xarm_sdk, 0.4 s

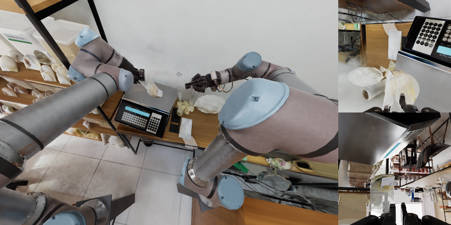R 521 -246 417, 6 95 -31, -100 6 1, 10. L 571 -10 410, 1 -63 -78, 26 75 -60, 3. Camera 78 -14 884, 51 -17 -84, -18 -98 9
right.set_servo_cartesian([521.2, -246.4, 417.0, 178.4, 71.8, -95.2])
right.set_gripper_position(96)
left.set_servo_cartesian([571.4, -10.1, 409.8, -142.2, 9.8, 168.8])
left.set_gripper_position(26)

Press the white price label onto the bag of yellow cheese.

right.set_servo_cartesian([520.6, -249.5, 417.1, 178.4, 72.0, -95.4])
right.set_gripper_position(99)
left.set_servo_cartesian([585.1, -20.6, 419.7, -159.5, 12.3, 148.8])
left.set_gripper_position(5)
